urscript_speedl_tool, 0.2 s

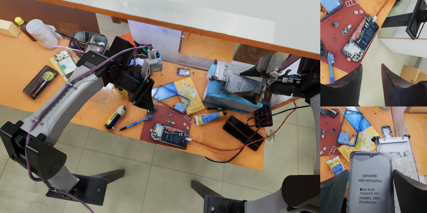R 272 545 246, -81 44 37, 35 -14 93, 71. L -34 584 182, 77 60 -23, 30 -65 -70, 29. Camera 774, 0 96 29, 100 0 0

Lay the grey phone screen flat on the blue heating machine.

speedl(in_tool([-0.002, 0.105, 0.017, 0.01, -0.02, 0.03]), a=5) # right
rq_move(82) # right
speedl(in_tool([0.000, 0.000, 0.000, 0.00, 0.00, 0.00]), a=5) # left
rq_move(169) # left
